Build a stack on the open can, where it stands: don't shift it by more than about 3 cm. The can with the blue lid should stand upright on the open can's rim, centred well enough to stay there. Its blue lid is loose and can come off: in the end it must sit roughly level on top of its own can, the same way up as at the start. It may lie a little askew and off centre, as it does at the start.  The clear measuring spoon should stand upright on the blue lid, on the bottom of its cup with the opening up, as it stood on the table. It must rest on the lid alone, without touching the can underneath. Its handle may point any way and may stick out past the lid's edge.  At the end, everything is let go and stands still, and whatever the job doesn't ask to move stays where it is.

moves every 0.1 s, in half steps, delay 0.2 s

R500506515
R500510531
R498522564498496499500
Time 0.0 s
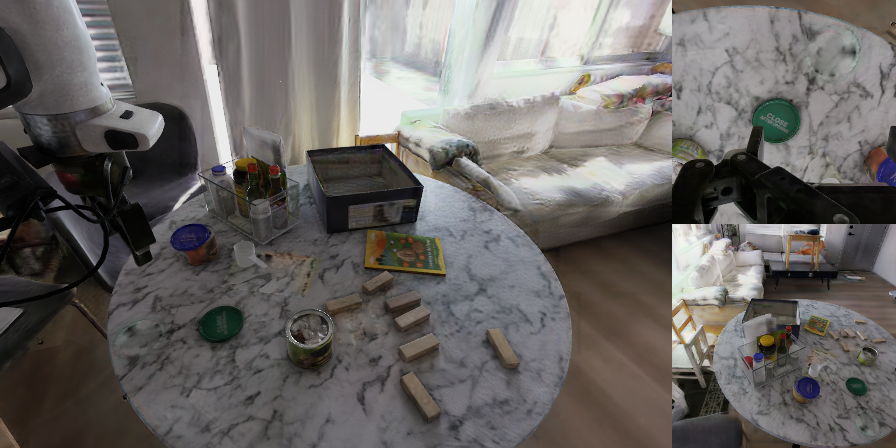C535 R423588351497600505423494563089e350479264

R497532597498494499500
R497542636498494499500
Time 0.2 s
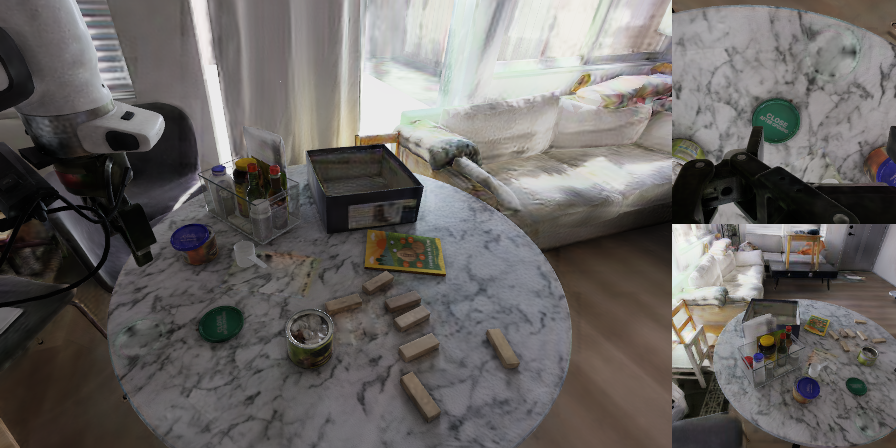C535 R423590353497600505422495562089e352479266

R499552666498494499500
R500562683496494501500
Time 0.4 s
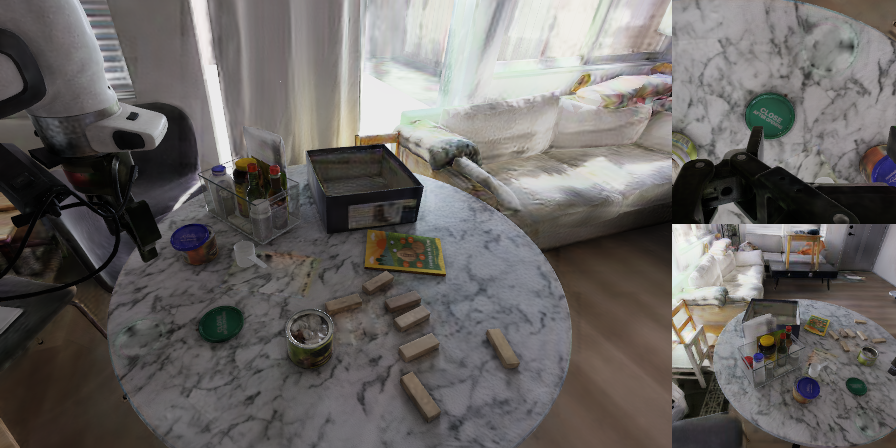C535 R422592360499600505420496560089e355478271

R502568692496494501500
R504574692496494501500
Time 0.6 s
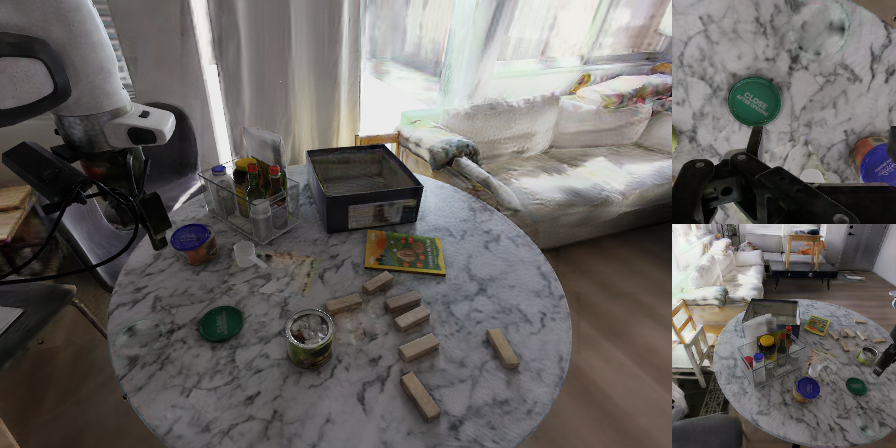C535 R421595371500600504419497558089e360477280

R506578691496494501500
R510584686494494500500
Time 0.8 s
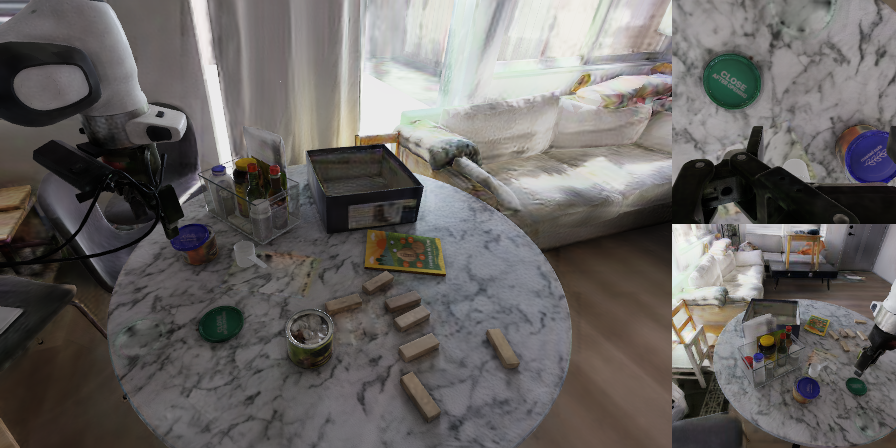C535 R420600384499600504417498556089e367478291

R513586682494494498500
R514582664495494496500
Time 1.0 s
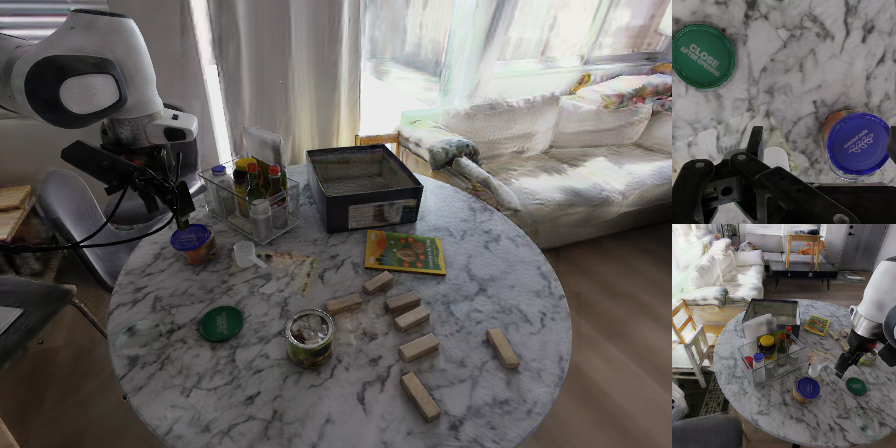C535 R419606396498600503416497554089e372481302

R515578646497494497500
R515560615497496495500
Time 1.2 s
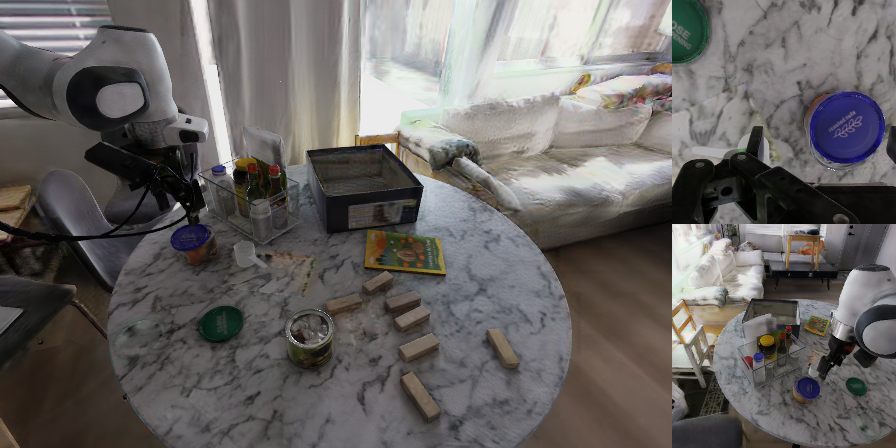C535 R419612407498600501415498553089e377485312

R516544590
R514524560
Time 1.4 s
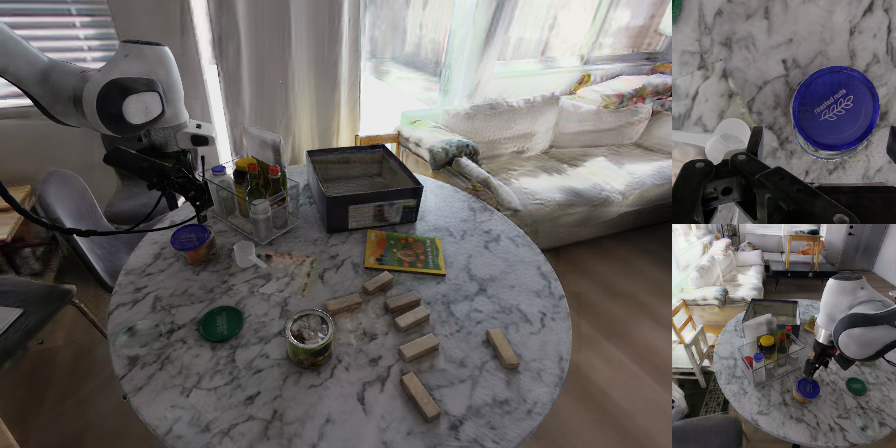C535 R419617415498600500414498551089e381490320

R512508539
R512498524
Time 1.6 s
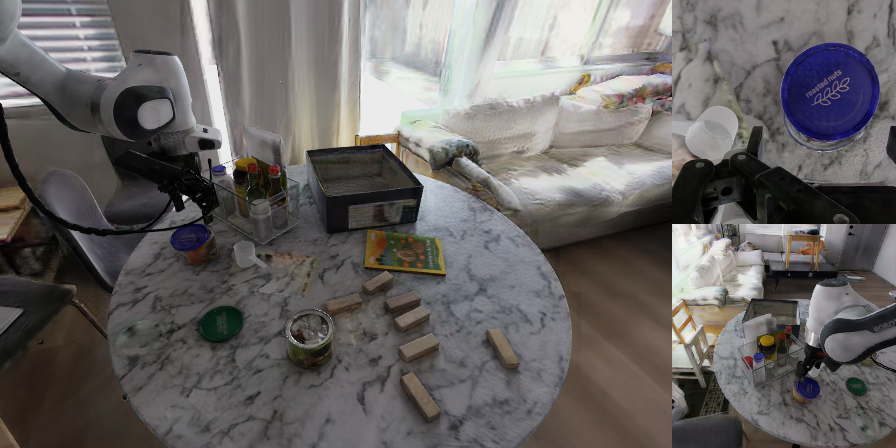C535 R419621420499600500414499550089e382493324

R510494515
R509494513
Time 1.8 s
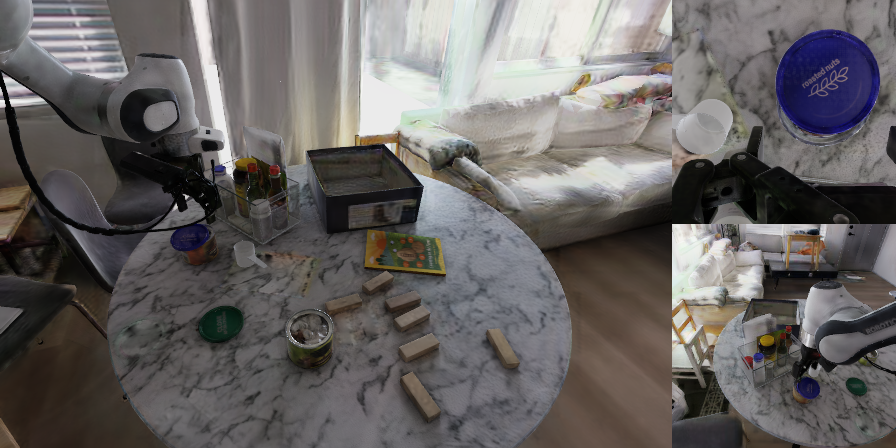C535 R419621421499600500414499550089e383494326

R506496510
R503500505
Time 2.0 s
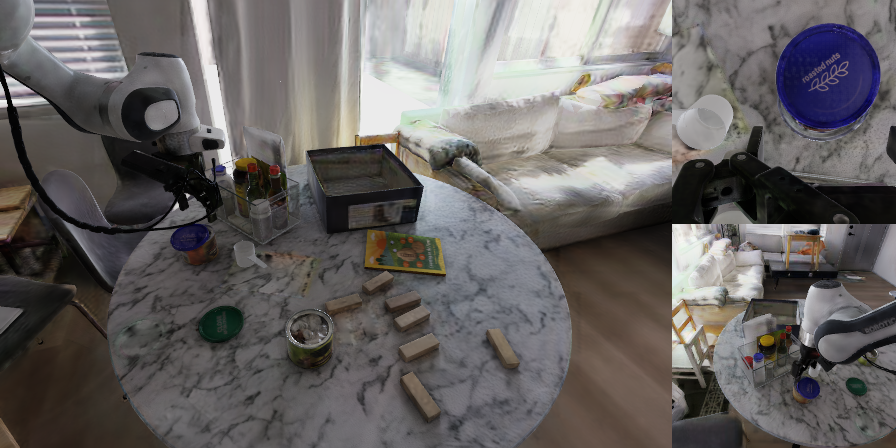C535 R420620422500600501414499551089e383494326

hold
hold
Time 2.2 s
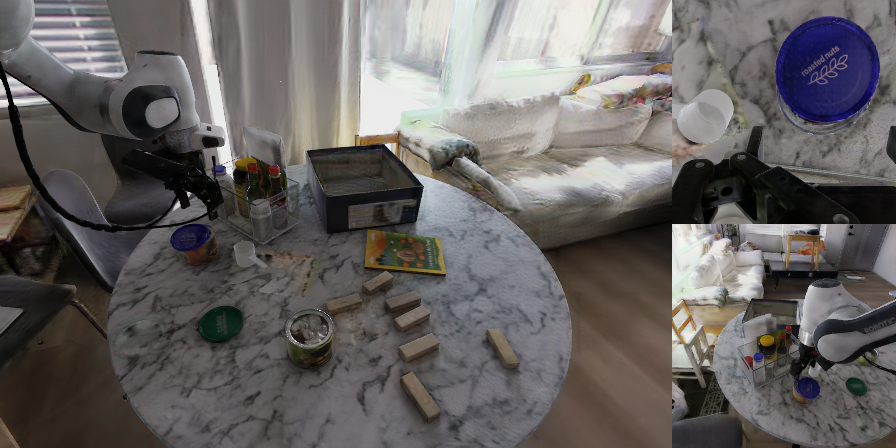C535 R420620423500600501414500551089e383495326

hold
hold
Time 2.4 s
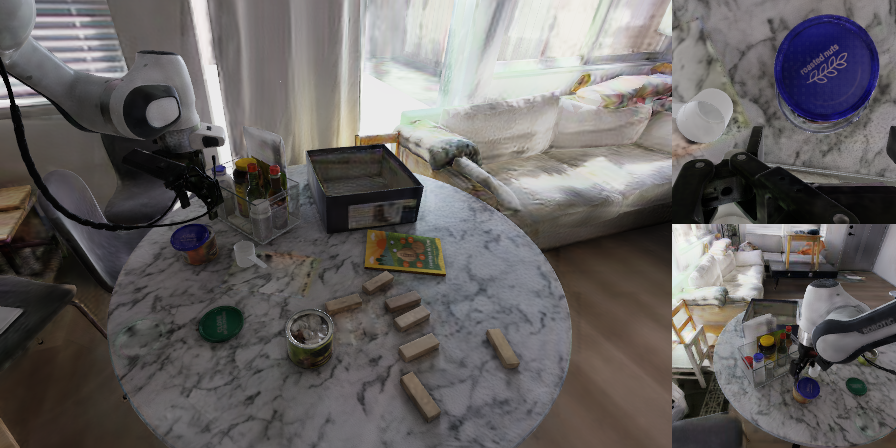C535 R420620423501600500414500551089e383495327

hold
hold
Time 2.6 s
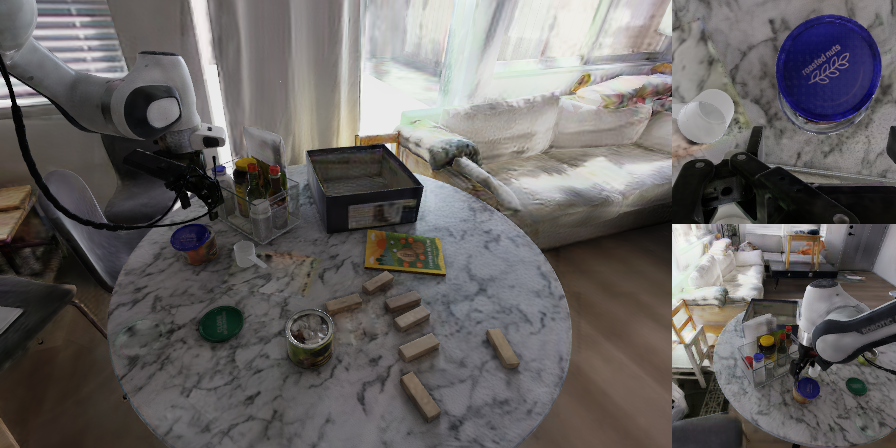C535 R421621423501600500414501551089e383495327

hold
R499510512500496500500
R499520525500492500500
R501540534499492502500
R502558538499490502500
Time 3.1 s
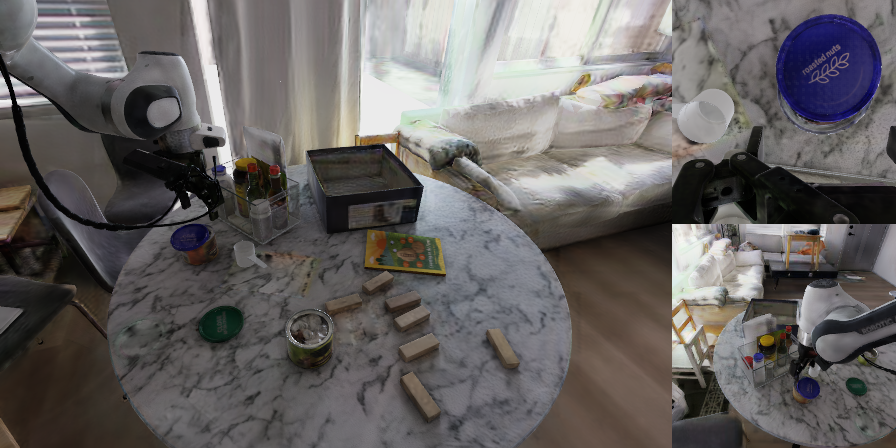C535 R420621424501600500414501551089e383496328

R504568528499492502500
R505570520502494501500
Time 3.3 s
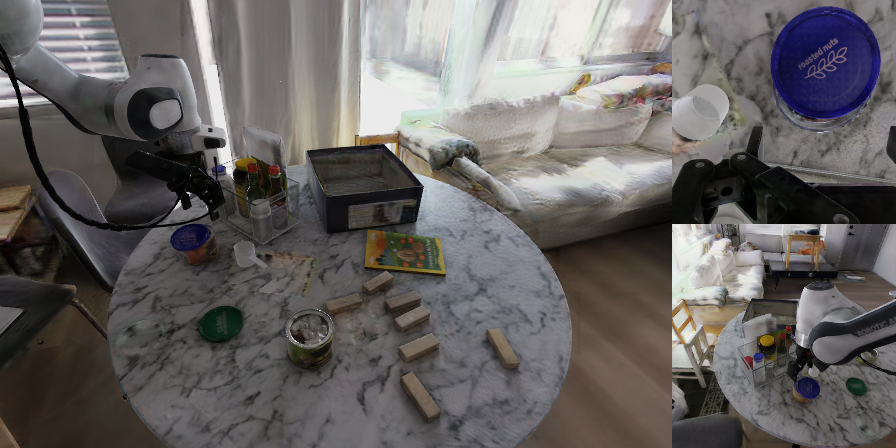C535 R420624426501600499413501550089e384498330

R503566513504494501500
R500560506504494499500
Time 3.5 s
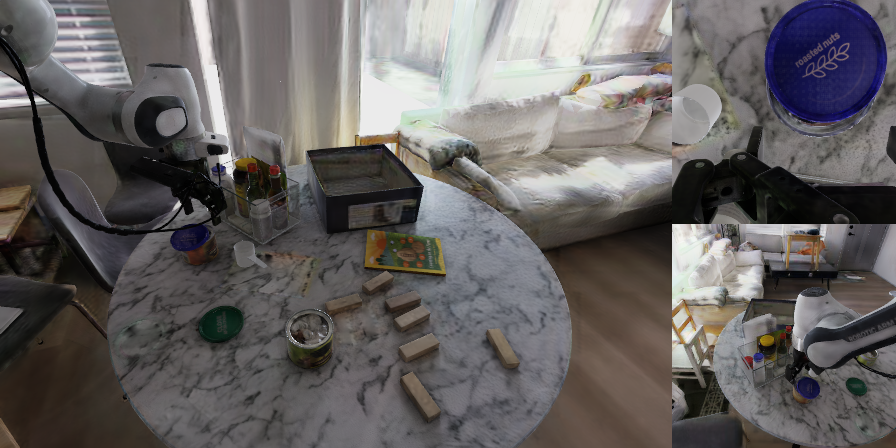C535 R420629427500600498413501549089e385501333

R497546495504496499500
R493534488504496499500
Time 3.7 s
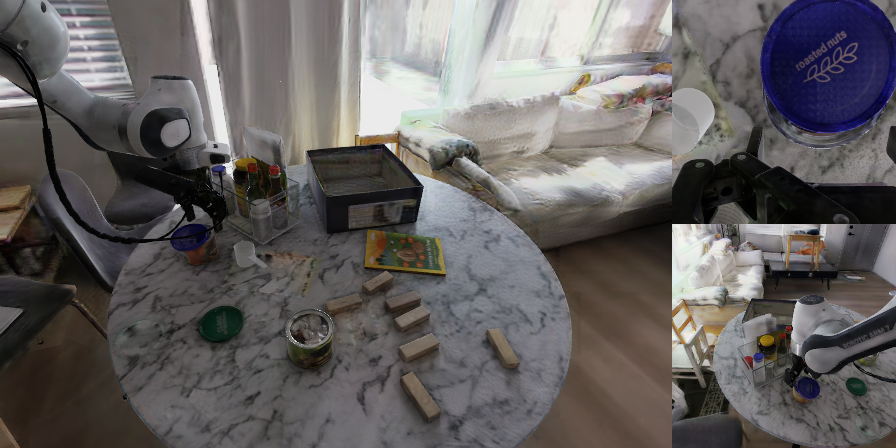C535 R420634427500600498413501549089e386503335

R493520488504496499500
R490512483504496499500
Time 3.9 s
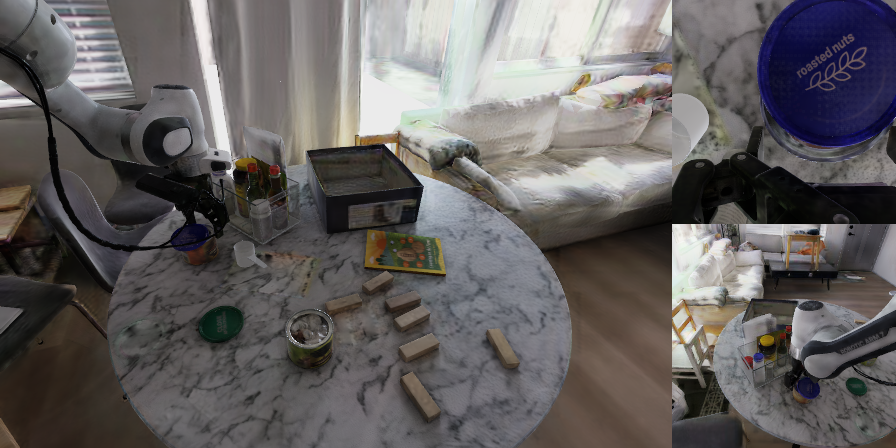C535 R419637426500600498413501548089e387504336

R489506480504496499500
R490504476504498499500
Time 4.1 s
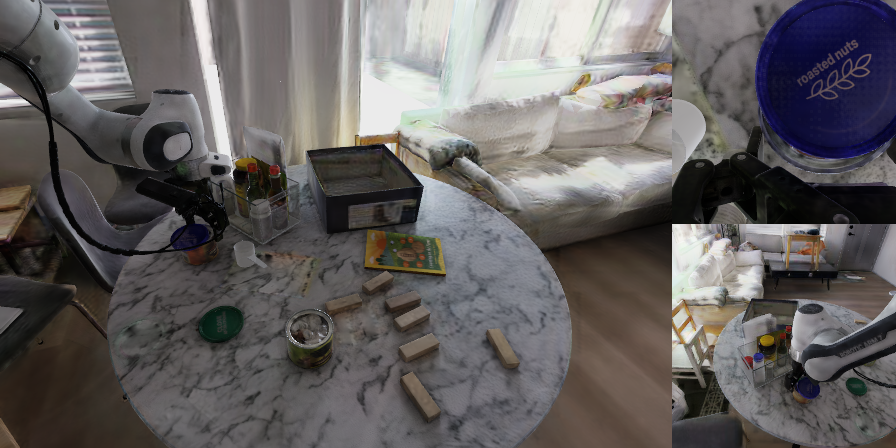C535 R419639426500600497412501548089e387505336

R491500479504498499500
R490498476506498500500
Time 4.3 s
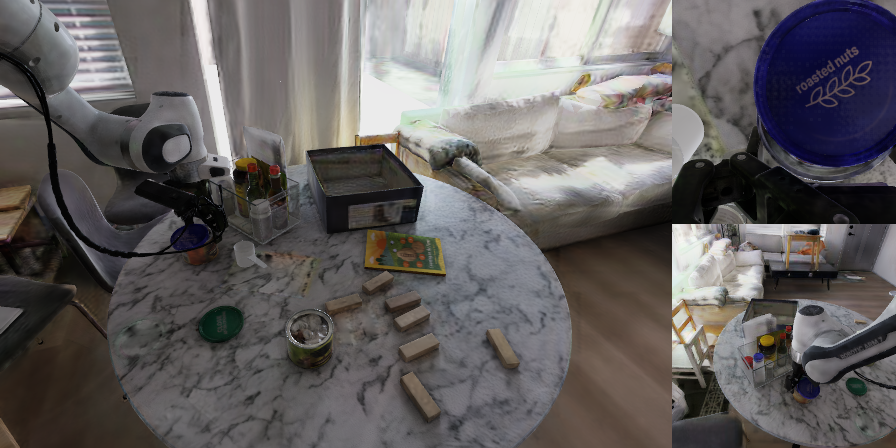C535 R418640425500600497412501548089e387505336

R489494474506498500500
R487494471504498499500
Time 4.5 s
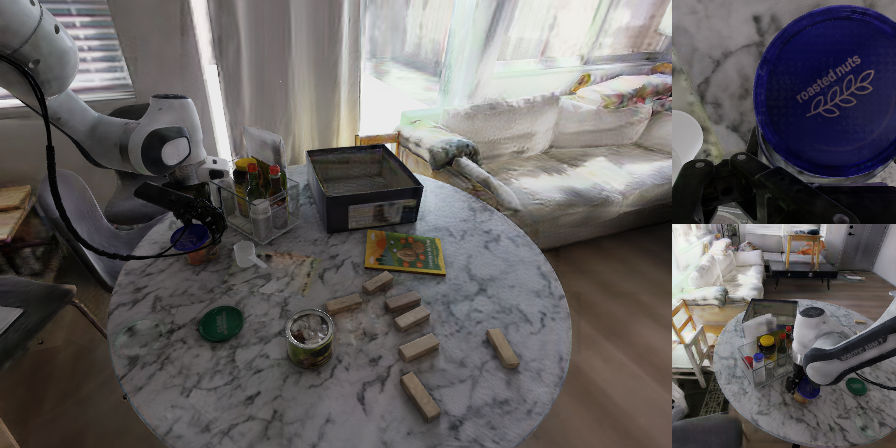C535 R418640424500600497412501548089e387505336

R489492474
R491490479
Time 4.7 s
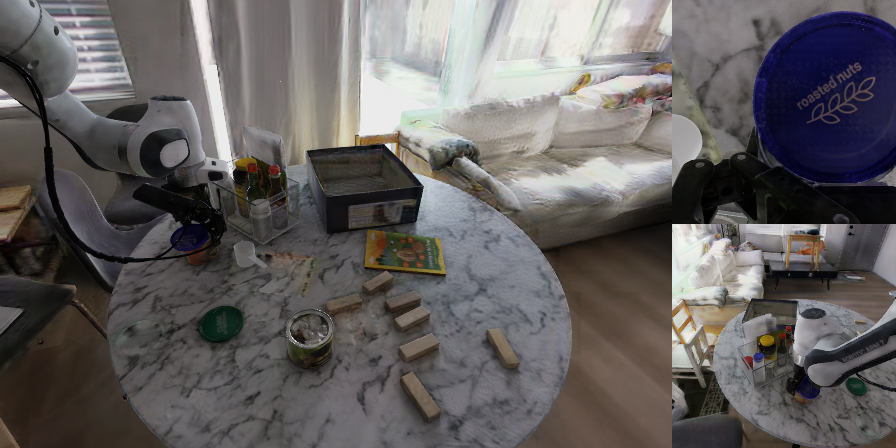C535 R417641423500600497412501548089e386504336

R492490483506498500500
R494490486507498498500
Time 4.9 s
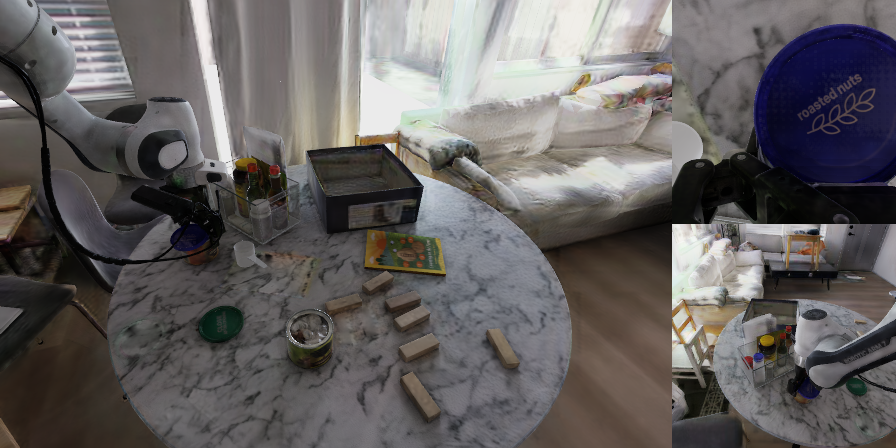C535 R417641422500600497412501548089e386504335

R494490486504498499500
R496490484
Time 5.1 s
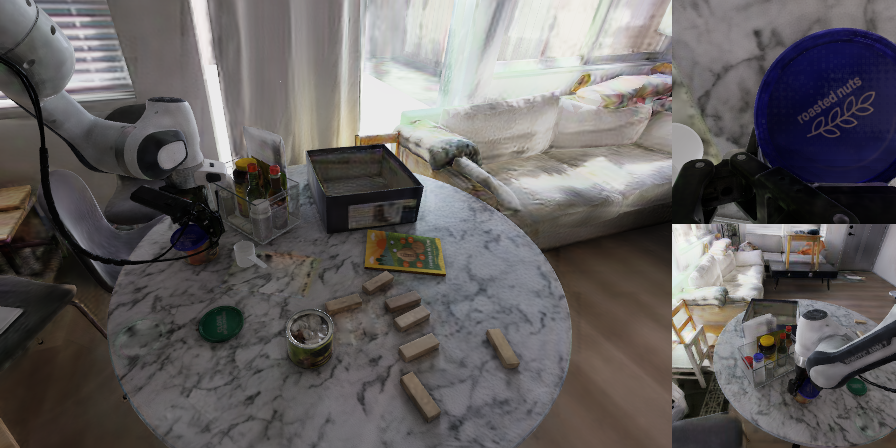C535 R417641422500600498412501548089e386503335

R497492489
R500496494
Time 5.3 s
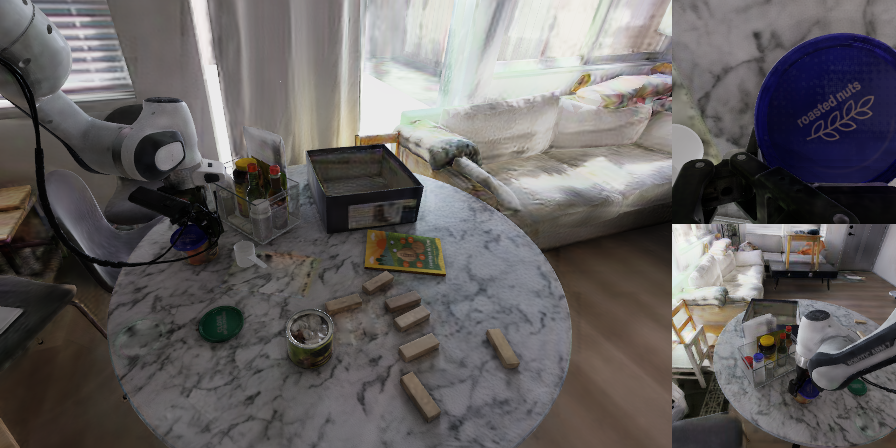C535 R416640421500600499412501548089e386502334

hold
hold
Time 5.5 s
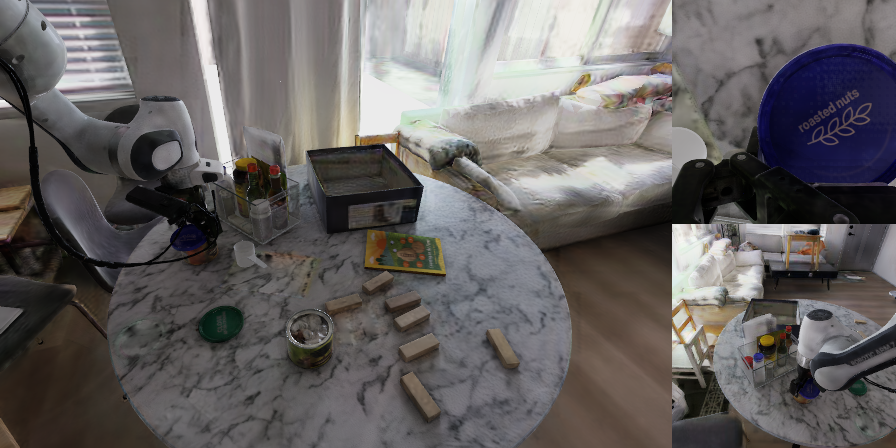C535 R416639420500600499412501548089e385501333

R501504502
R501502504
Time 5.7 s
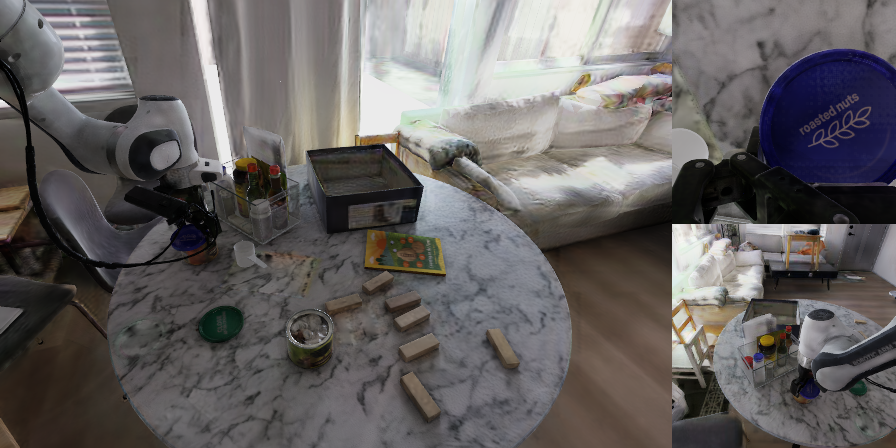C535 R416639420501600499412501547089e385501333

R501502504
R501502504
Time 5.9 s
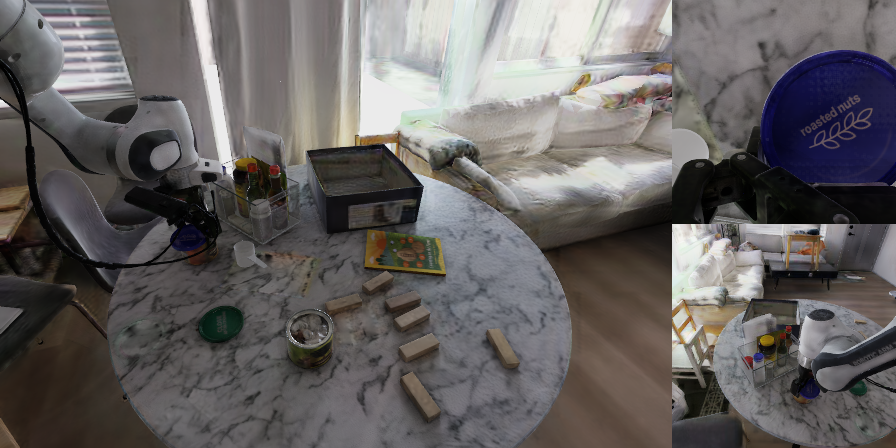C535 R416639420501600499412501547089e385501333

R501502504
R501502504
R501502504
R501502504
R501502504
R499502504
R498502506
R498502506
R499502504
R499504504
hold
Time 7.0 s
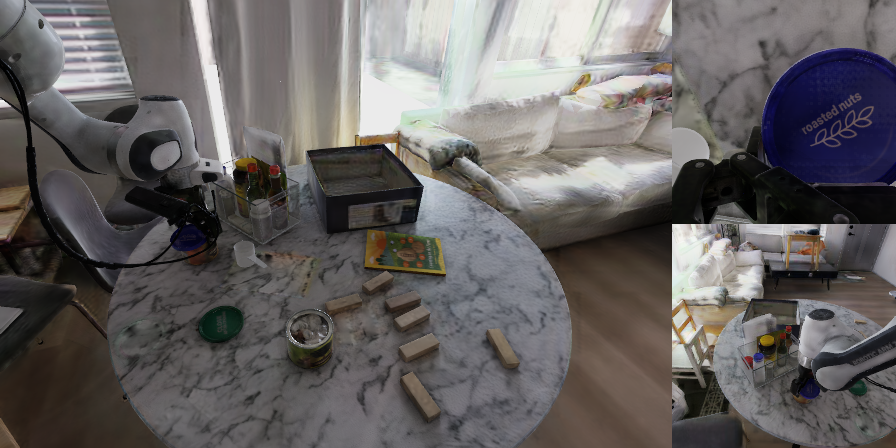C535 R417639420500600499412501547089e385501333

hold
hold
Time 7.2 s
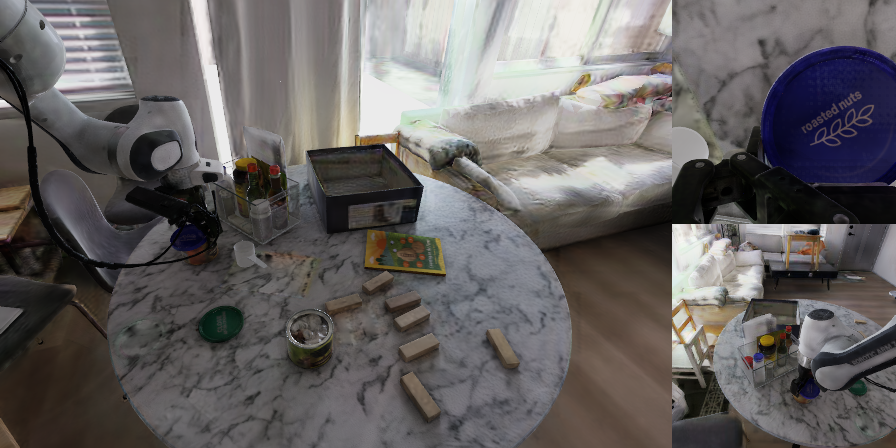C535 R417640420500600499412500547089e385501333

hold
hold
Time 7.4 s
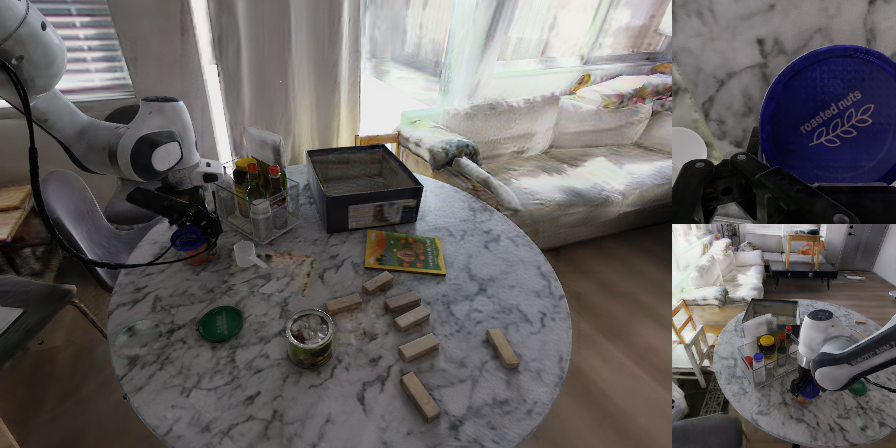C535 R416640421500600499412500547089e385502333

hold
R501498498500500500460
R499498498500500500460
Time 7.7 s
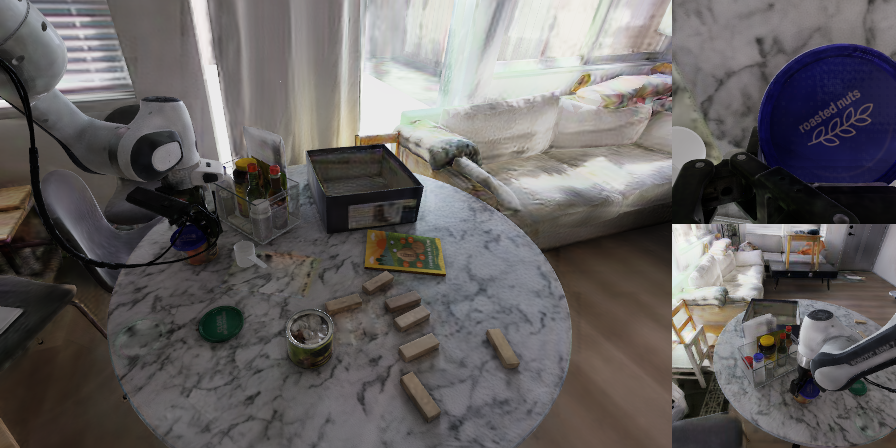C535 R416640421500600499412500547089e385502333

R499498498500500500460
R499500496500500500460
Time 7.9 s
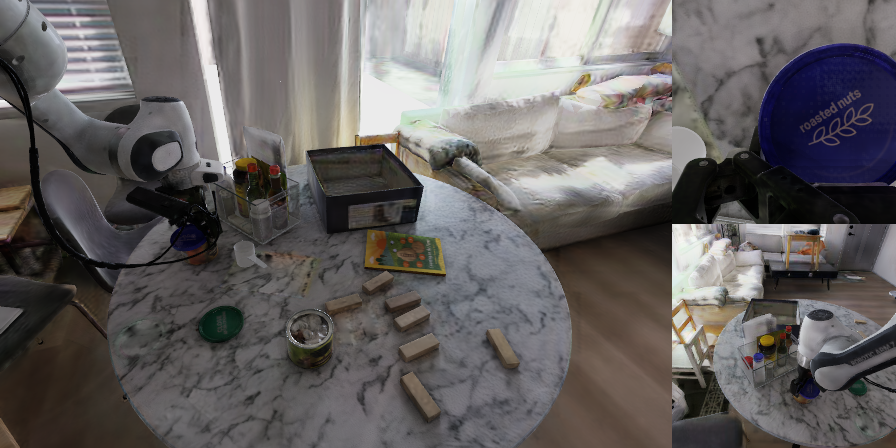C535 R416640421500600500412500547086e386502333

R499500496500500500460
hold
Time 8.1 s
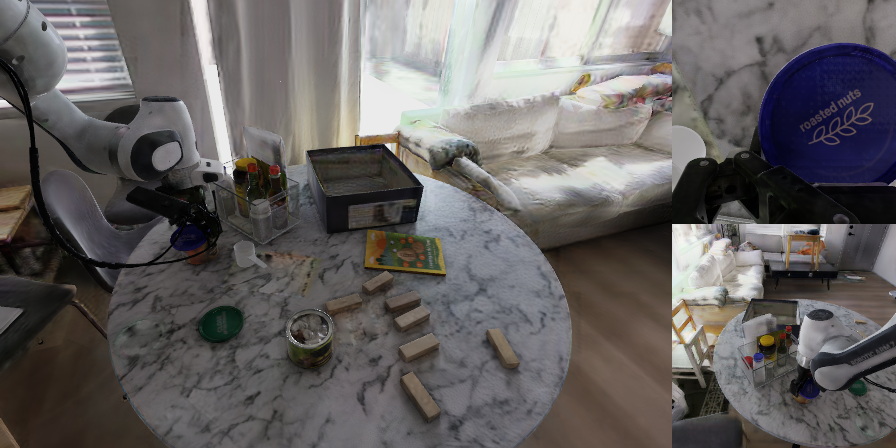C535 R416640421500600500412500547086e386502333

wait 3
R499482498
R499466498
R499430496
R500398494
